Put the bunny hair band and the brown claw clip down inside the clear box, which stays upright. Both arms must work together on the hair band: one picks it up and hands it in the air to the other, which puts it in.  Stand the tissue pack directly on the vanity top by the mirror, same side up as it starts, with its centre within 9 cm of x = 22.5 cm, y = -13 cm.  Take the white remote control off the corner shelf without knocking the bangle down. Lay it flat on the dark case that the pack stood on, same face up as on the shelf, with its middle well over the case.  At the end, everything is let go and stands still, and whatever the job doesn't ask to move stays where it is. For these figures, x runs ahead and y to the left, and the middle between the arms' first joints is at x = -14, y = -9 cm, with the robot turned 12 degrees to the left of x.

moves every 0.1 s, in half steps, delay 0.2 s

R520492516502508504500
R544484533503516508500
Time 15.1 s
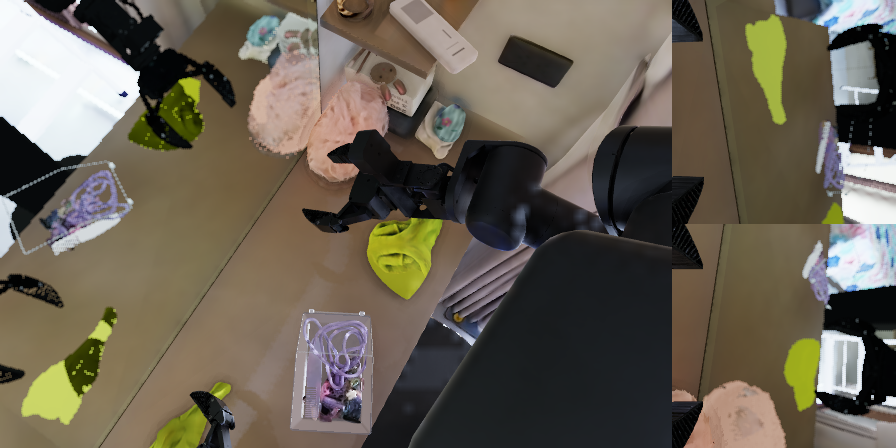C570 R487690334424556533539500592106e613642276 L432693238439559554565499576105e535644153

R570482552506526511500e550460476
R584480565507532512500e554454477
R591496572509534508490
R590506576509538508490
R586512581509538508482e511486483
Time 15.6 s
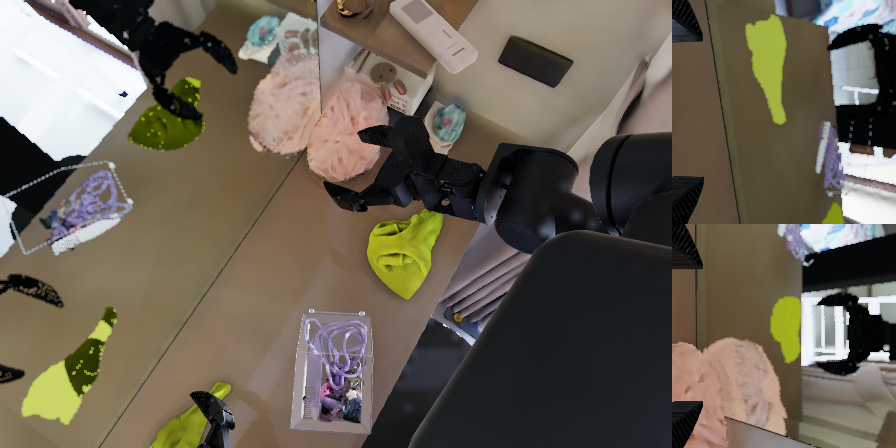C570 R503685348428545552559499581105e619637271 L432693238439559554565499576105e535644153

R585514582510538507486e510492501
R582514579510538507482
R580514578510538510487
R578512581510538510483e488514513
R581512584512538508488e491516530
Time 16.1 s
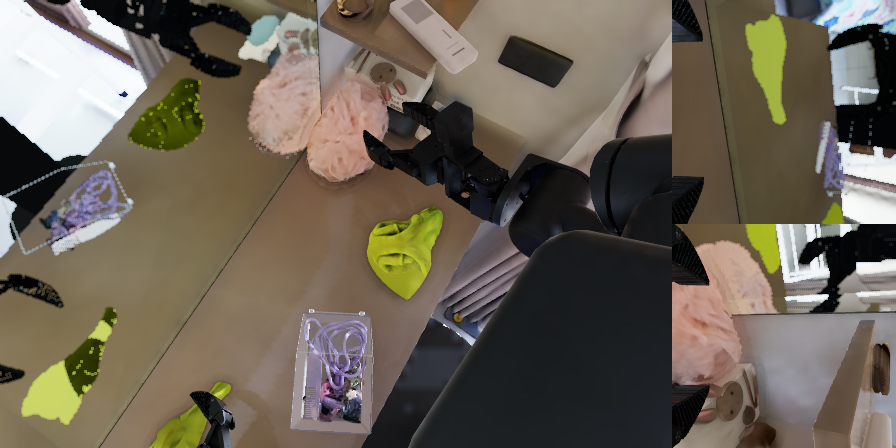C570 R526687371451532581585500552078e619636266 L432693238439559554565499576105e535644153

R541508547507520504492
R512506514
hold
hold
hold
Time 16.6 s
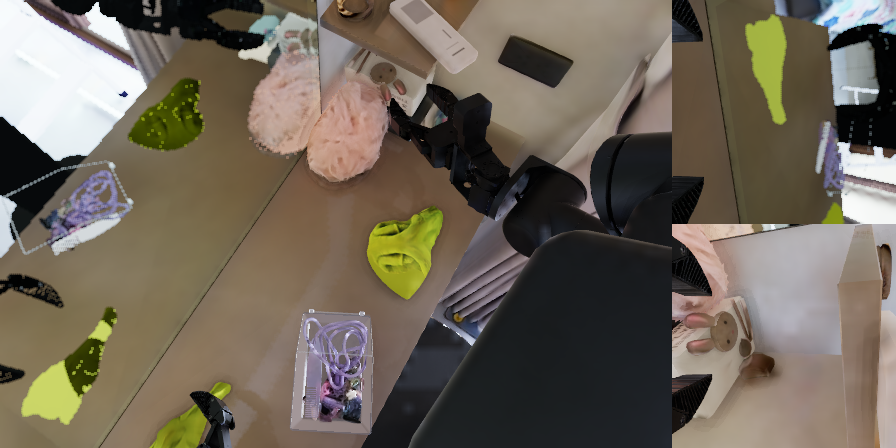C570 R534688379461528588591500541068e616640270 L432693238439559554565499576105e535644153

R491510519503500506500
R481522537509502511500
R475530553509502511500e468534563
R468532560507500510500e469530580
R468522558504498504500
R470520549
R481516532e488506551
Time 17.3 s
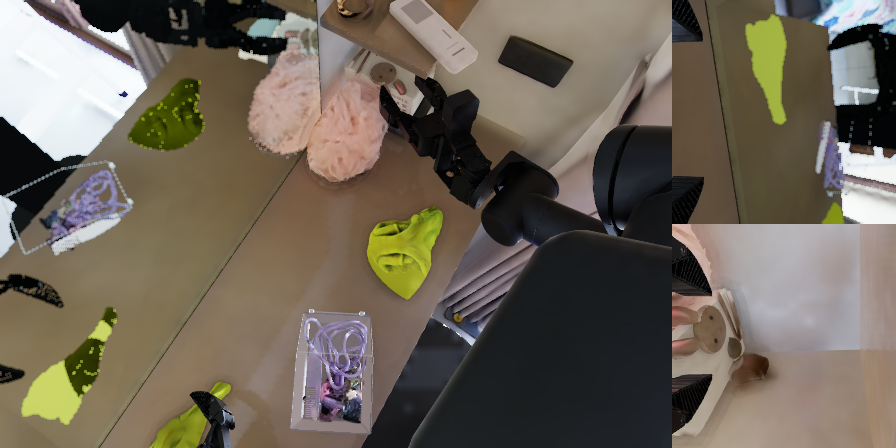C570 R527695393460519589591505540068e609645281 L432693238439559554565499576105e535644153

R492518517e499498545
R494516503501498499474
R497512497499498499474
R501512496497500497481
R501512496497500497489
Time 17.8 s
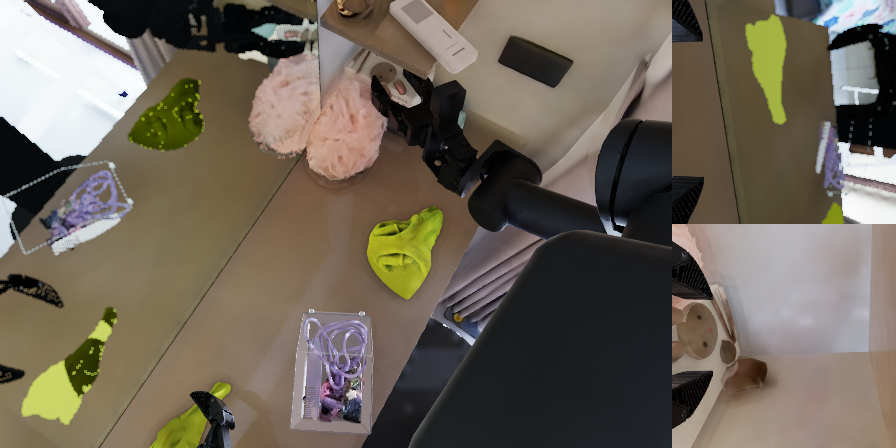C570 R525696396459517590591506540054e607647288 L432693238439559554565499576105e535644153

R501512496499500499490
R501510496499500499490
R501510496
R503508497
R503506497
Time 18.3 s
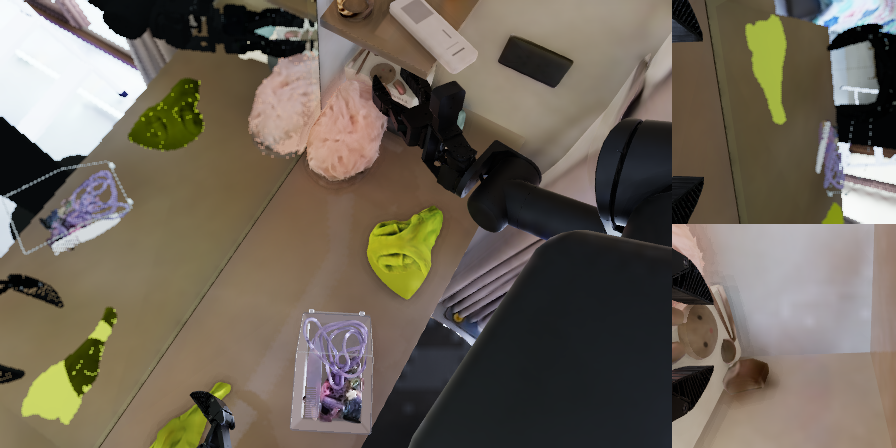C570 R525696396459518590591506540054e608646287 L432693238439559554565499576105e535643151

R503506497
R501506499
R501506499
R501506499
R501506499
R505494489 L516494518502512510500
R509482478 L534488534503524520500
R521470451 L557492548504536528489
R530460430e566456479 L567490557503544535489e465464432
R510462408497482500490e579440492 L571494559503548535484e451472441
R481464394494462500490 L567492557504548537489
R458466392493450499490 L564492555505546538488
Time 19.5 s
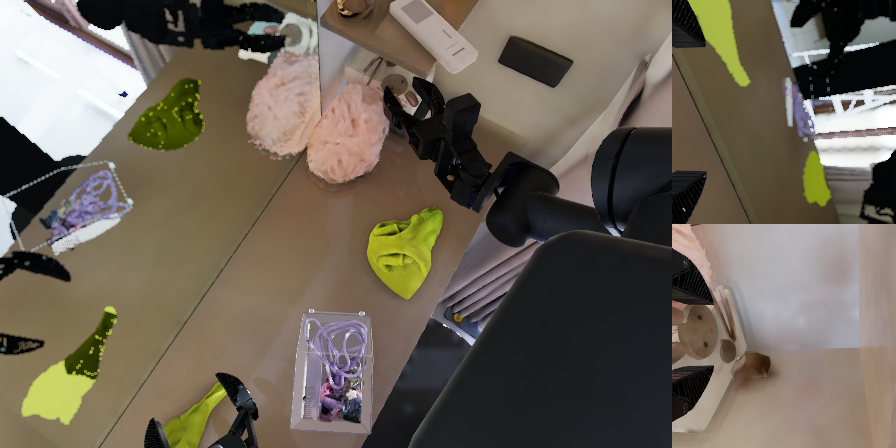C570 R530691382456521587590506544054e618638285 L444687251446538575584518551094e529638141

R440468394490442499490 L558490555504546539492
R431466395489438498490 L557490553503548538489
R433466393489436498490 L554486553504548539492
R434464395487438499490 L553486552506546541489
R436466396486442498490e511454568 L554486553505546538492
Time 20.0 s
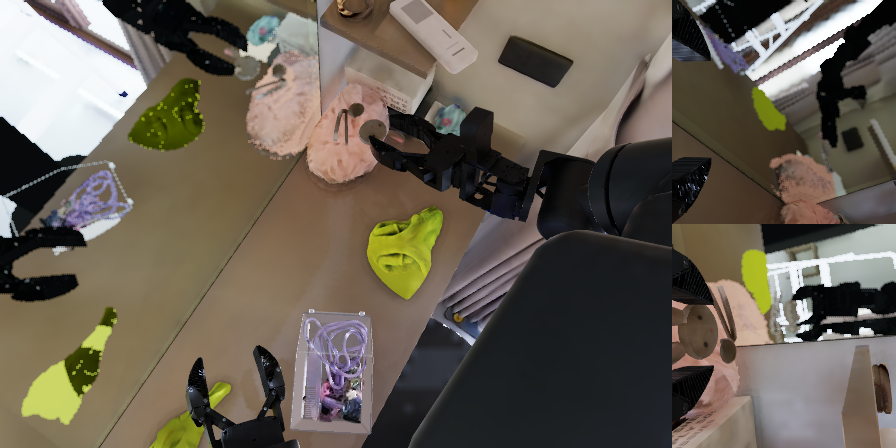C570 R514685350417531546552512585054e632621295 L461682267476517596585552512077e513639139

R439464393481444496490e501458572 L553486555505546538489
R439462393480444495490 L551484556506546541492
R438462390480444495490 L554482559506546541488
R438462390477444495490 L556480560506546541491
R437460392477444495490 L559478563507546539487
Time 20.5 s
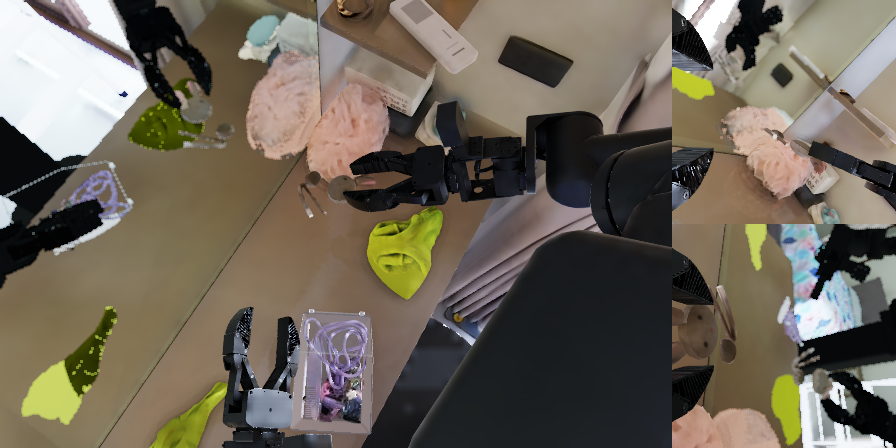C570 R501681324409541498510528595054e632612313 L475679279510510599562577486064e498643147

R437460392479444496490e429512584 L560476565507546539490
R460470438489468500490e456516544 L534484540504528523493
R478480488502492504490 L506492514502508507500
R493490499 L500504500
R494490500
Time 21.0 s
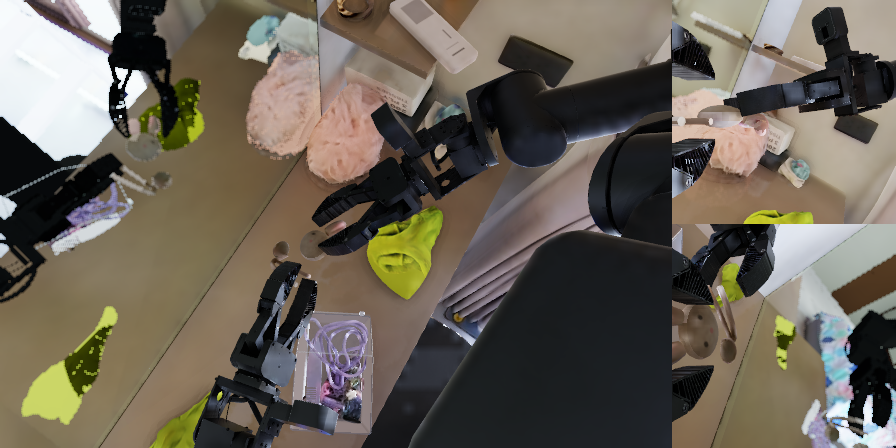C570 R491676304418542462481542589054e622611329 L485675291535512593536590475051e487647158

R494490500
R494490500
R494490500
R496494502
R499496501
hold
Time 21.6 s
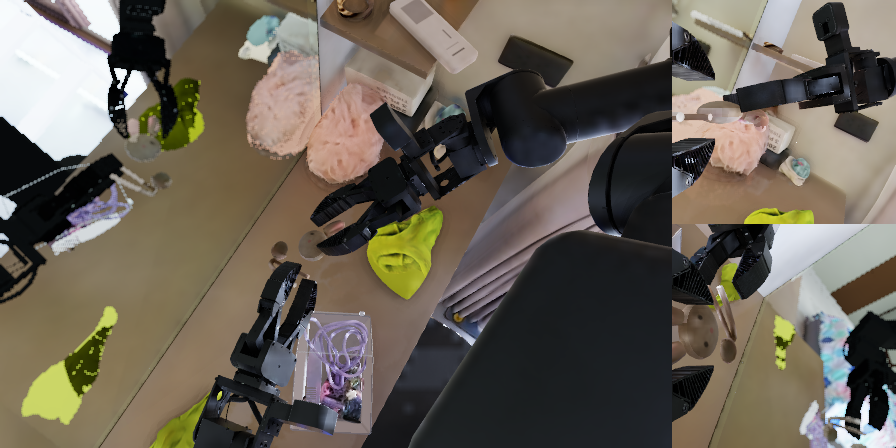C570 R491675304417542462480541589054e622611329 L486675290535513593535590474051e486647158

hold
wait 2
L506502517
L512504534
L520504552500498500494
L522504562500498500494
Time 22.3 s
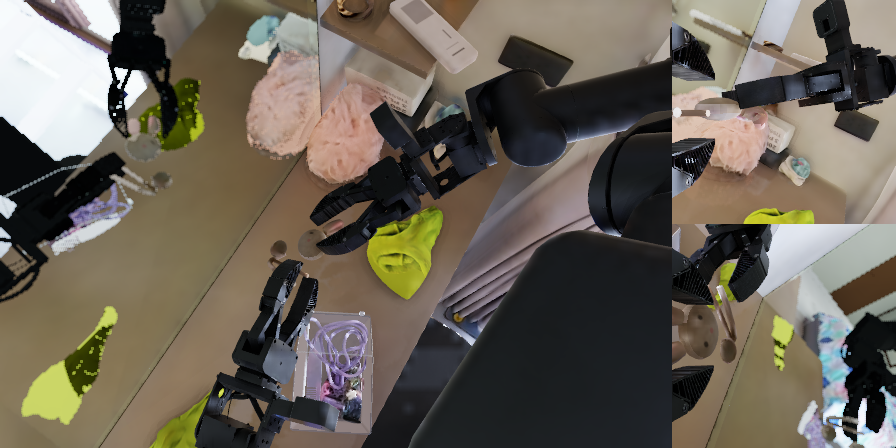C570 R491675304417541462480541589054e622611329 L487676295535513593535590475050e487648162

L520502555500500500489
L513504542500500500492
L505504521500500500460
L502500507500500500460
L497500503500500500471
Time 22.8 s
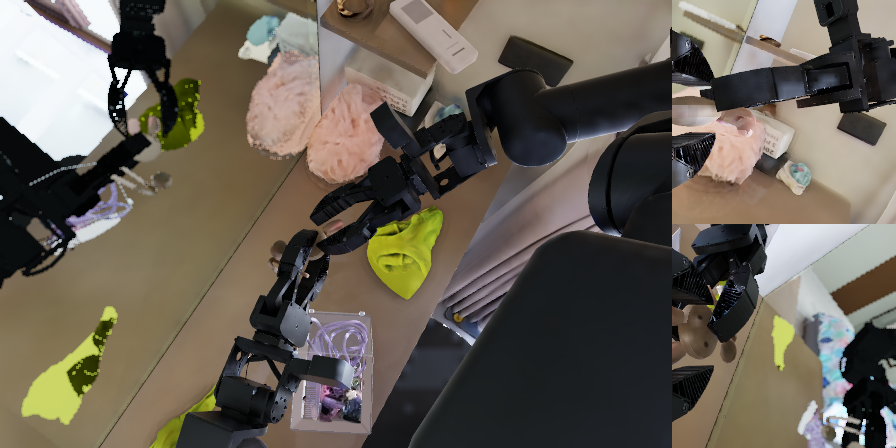C570 R491675304417541462480541589054e622611329 L491677305535512593535590475029e489651169

L499500501500500500485
L499500501500498500485
L499502501500498500485
hold
hold
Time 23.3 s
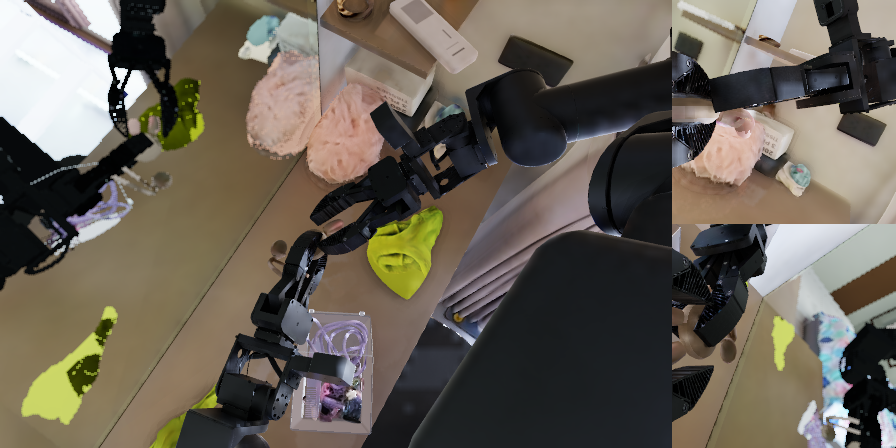C570 R491675304417542462480541589054e622611329 L491676305535512593535590475016e489651170

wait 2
R499500499497500500517
R499500499497500500517
R500500500500500500513
R500502503500500500505
hold
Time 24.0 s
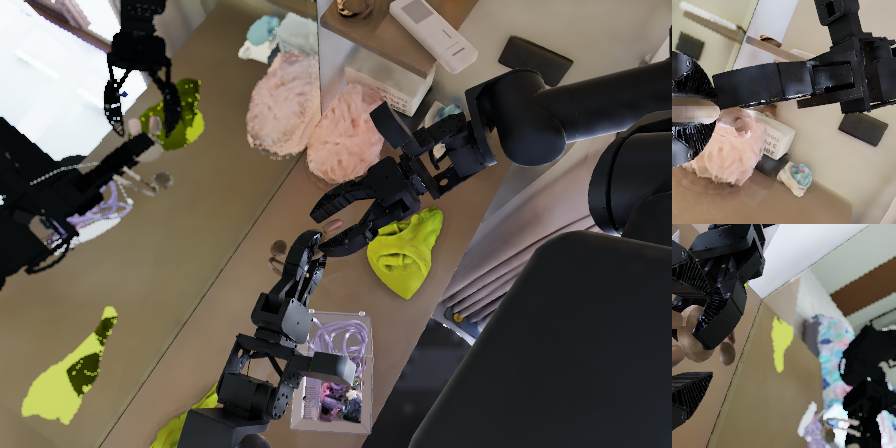C570 R491674304417541461479542588068e621611329 L491677305534512593536590475016e489651170

hold
hold
hold
R516486509497502509500
R533472520494504519500
R554478545492510523500 L504502484490500496490
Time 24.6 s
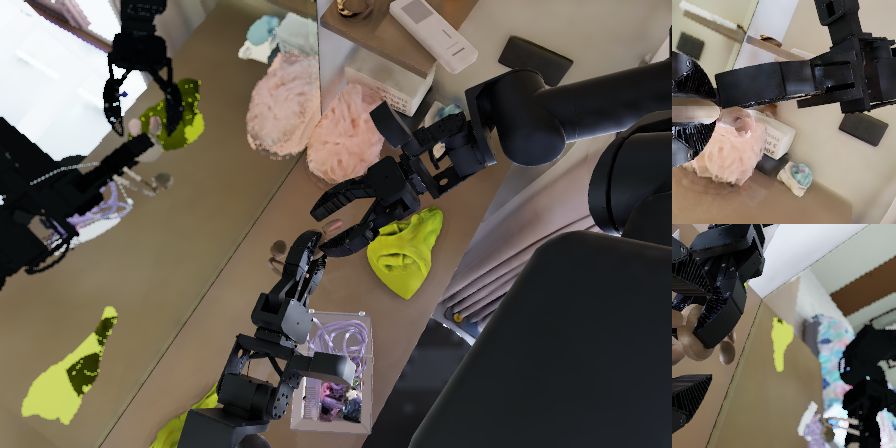C570 R491672305416538461478542588069e623611327 L491677305534512593536590475016e490651169

R566482564495516526500 L506506470481498491490
R557520589512530514500 L507508454471496487490
R544554605524540501500 L510512446464496483490
R537560606528540496500 L511508444463496481490
R537562606528540496500 L510508446463494481490
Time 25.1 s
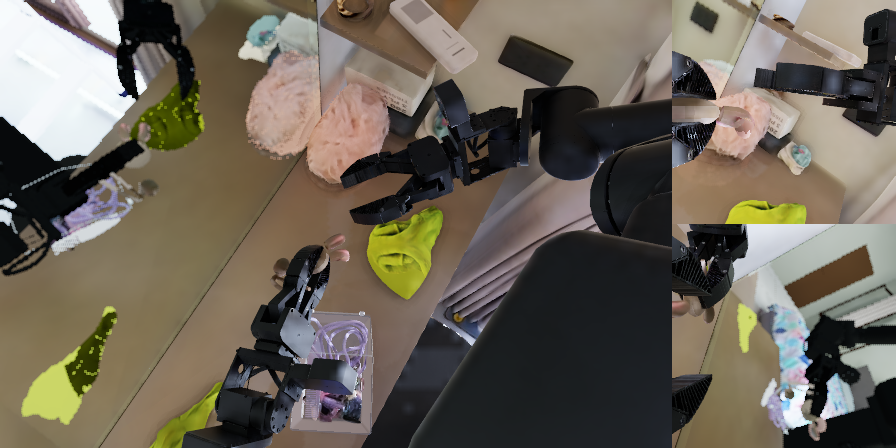C570 R505674326405526484492530595069e632612311 L492680295534531589546577455016e493649160

R546554603524538495500e502536439 L511506447465494481490
R554548600518538492500e502530442 L511508447465496481490
R568536600512538493492 L510508449464496483490
R579530594510534493492 L507506449464494483490
R588532593508534491488 L510506449464494483490
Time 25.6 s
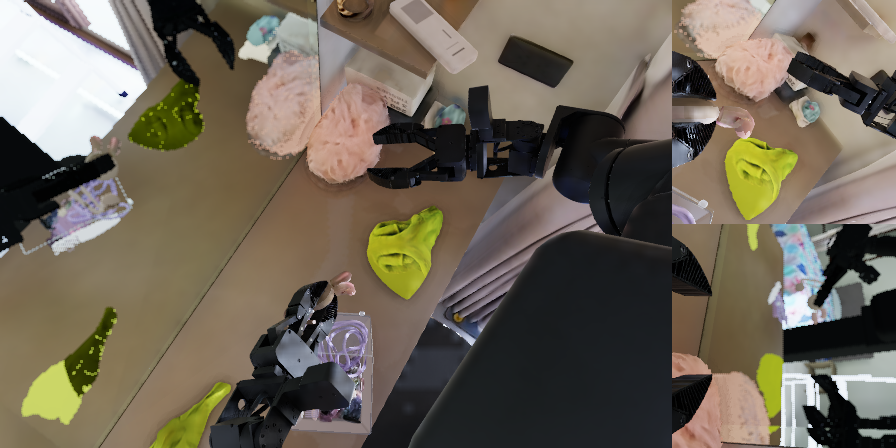C570 R518687351407531522526512596066e634618299 L495683281538554575560548436016e496647152

R589530592507534490491 L510508449463496481490
R588528591505534491488 L511506450463496481490
R586528592507536493492e493518472 L507506452464496483490
R579534588507534493490e485528478 L508506453466496484490
R571536585505530494493 L507506452464494483490
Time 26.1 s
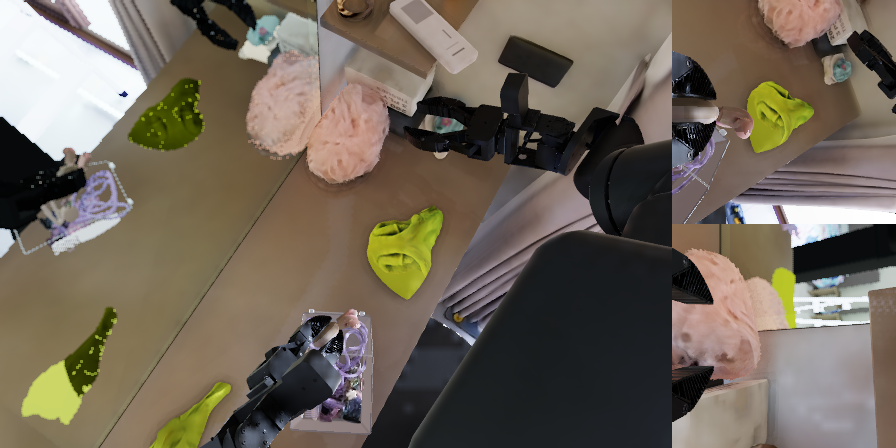C570 R539694372420535548553505585051e634620293 L497686268545569557568515428016e496646151

R552544576504522496495 L508506450464496483490
R535550568504518498500 L507506452464496483490
R519554559501514501500 L507508449464496483490
R513556553500512503500 L507510446464496483490
R505530532501506501500 L502508469478498491490e462488503
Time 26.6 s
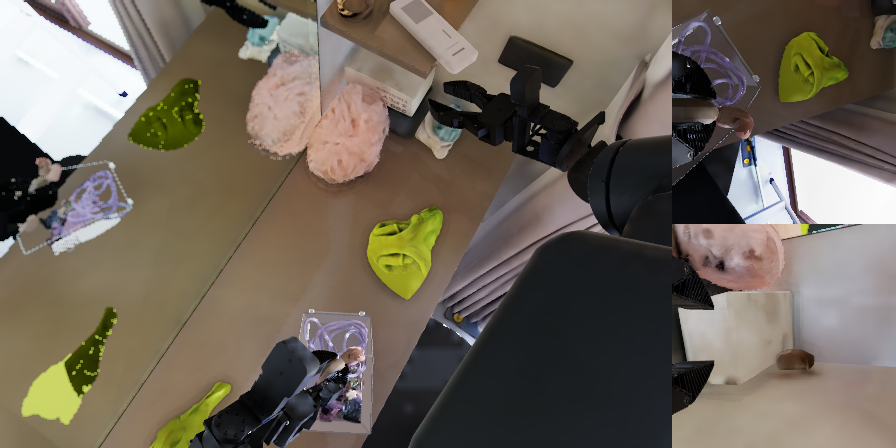C570 R551707392432535564569500573045e627629293 L500689253557576531570475433016e490646154

R499510510 L498504493e474490498
hold
hold
hold
hold
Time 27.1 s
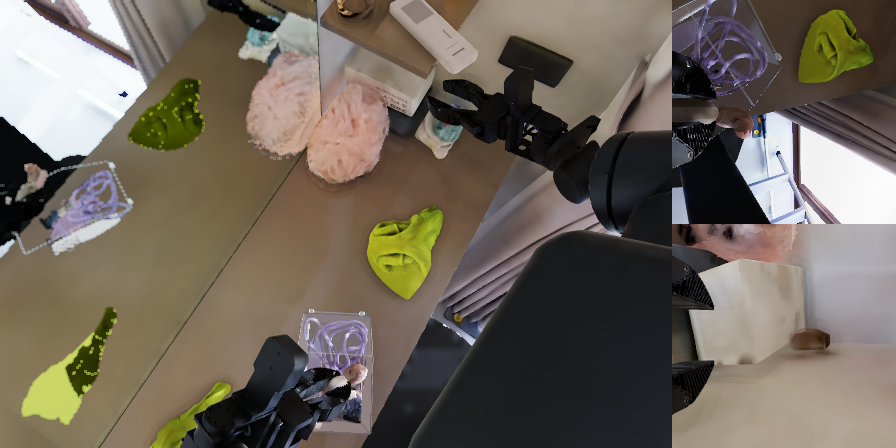C570 R552710395433535566570500571045e622634295 L500690250559576527570469435016e486645155

R489502506 L499516501500498503490
R478506515 L499534504499498504490
R469504515 L502556504496500504490
R469500512 L500566508495498506490e496502507
R476500499 L502568507496496504490e502504507
R483498489 L499564504496496504490
R475494480 L507544507496482499490
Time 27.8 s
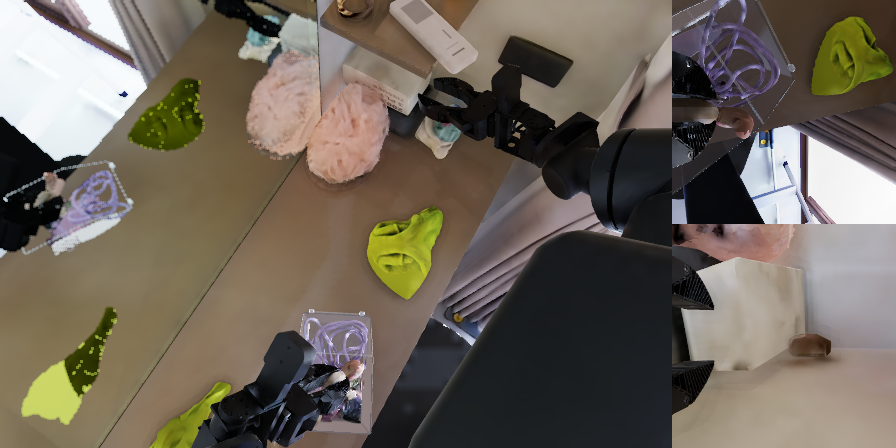C570 R547711397434535566571500571045e621636296 L499703252554580527573472437016e488646156

R469494471 L513522509496470493490
R468492470 L514512508497468492490
R468492470 L515510511497468492490
R485490478500498503519 L511506505497482494516
R502490486500498503519 L507500501500494497516
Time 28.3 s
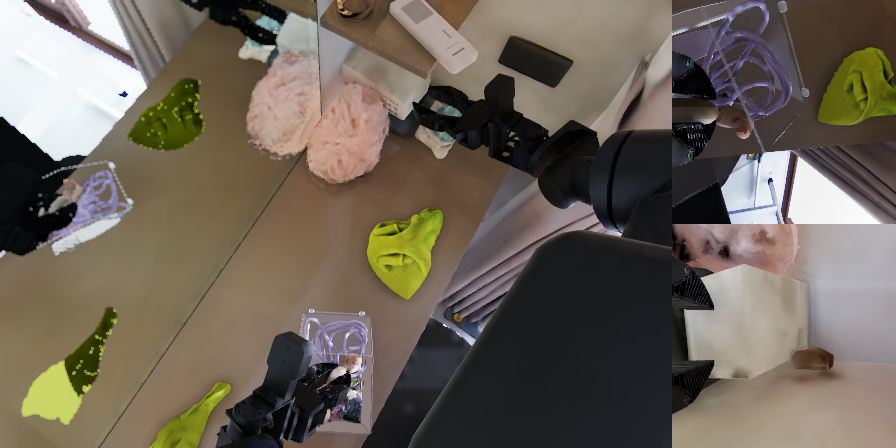C570 R543711390434536566570500571046e621635293 L501710254549579536584467458017e495648156

R513494495501498501533 L491486495500498500513
R511498500500498500524 L484472488500500500505
R510496504500496500534 L474448481507504501500
R509496505500496500524 L467430477513508504500
R509498505500498500516 L465408476529516510500
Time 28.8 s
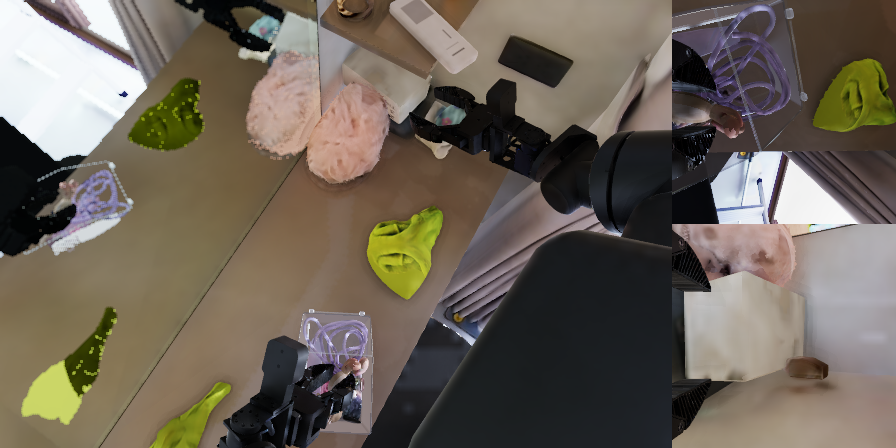C570 R543710389431534563568501574089e622635293 L498702252550578538584468456030e496646152

R504498504500500500506 L467392477540522516500
R504498504 L480438481523512511500
R503498503 L490486490506502503500
hold
hold
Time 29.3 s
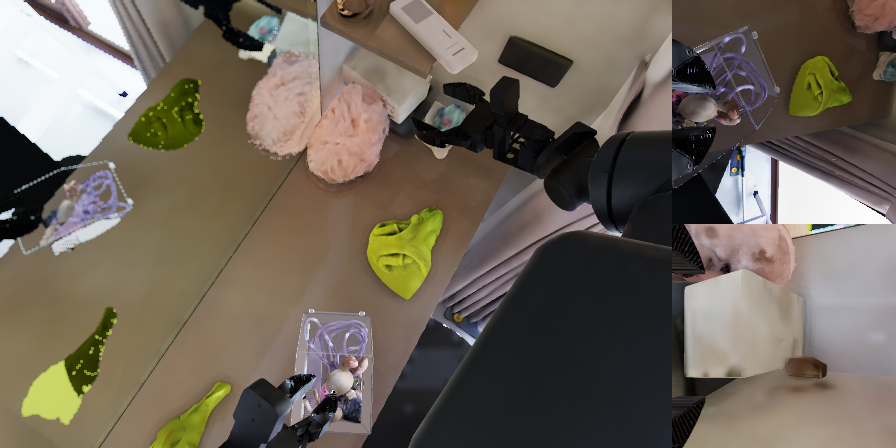C570 R544710389430534563567500574100e623634293 L493687248549573548580483443030e496640142

hold
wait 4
R492498512
R482496522
R466494536
R455496543
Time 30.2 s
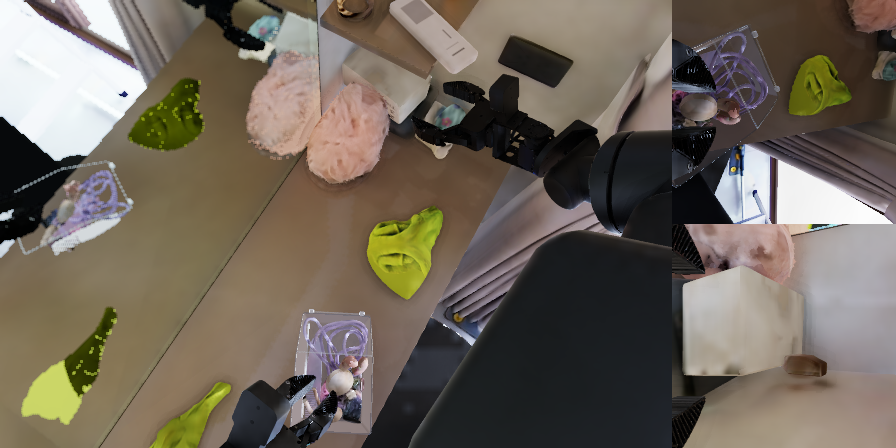C570 R543709391431535563567500574100e621635295 L493687248549573547580483443030e496640142

R453496541
R457498537
R475502521500500500460
R489500506500500500460
R499504499499500499465
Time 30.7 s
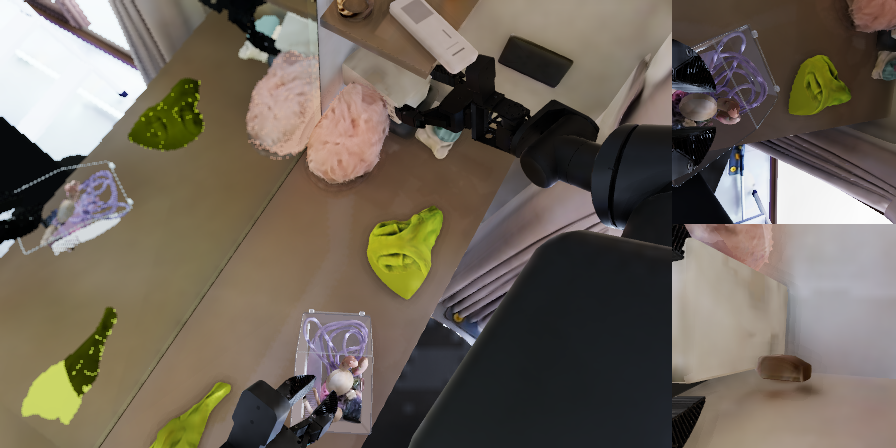C570 R533708400431534563568500574088e617637301 L493687248549573547580483443030e496640142

R500504497500500500479
R500502497500500500478
R500502497500500500478
hold
hold
